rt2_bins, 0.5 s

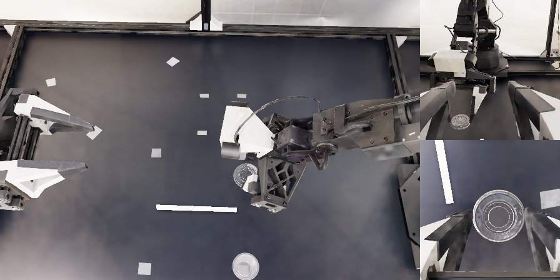R 57 -90 54, 5 41 -91, 99 -15 -1, 45. L 3 135 264, 0 -100 8, -100 0 0, 47. Camera -196 -31 697, 44 1 -90, 3 -100 0

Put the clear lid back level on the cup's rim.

0 77 129 135 128 129 163 105 128 128 128 128 128 128 45
